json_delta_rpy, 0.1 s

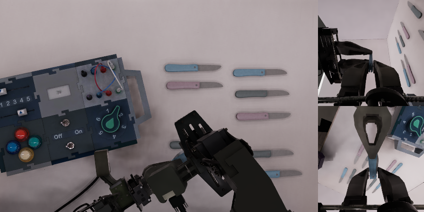R 263 -148 201, 0 1 -100, 86 50 1, 22. L 236 -110 192, 50 -86 -1, -1 0 -100, 9. Camera 301 -4 844, 8 -11 -99, -4 -99 11

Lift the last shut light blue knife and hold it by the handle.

{"right": {"grip": 0.58}, "left": {"position": {"x": -0.4, "y": -0.5, "z": 0.5}, "grip": 0.00}}
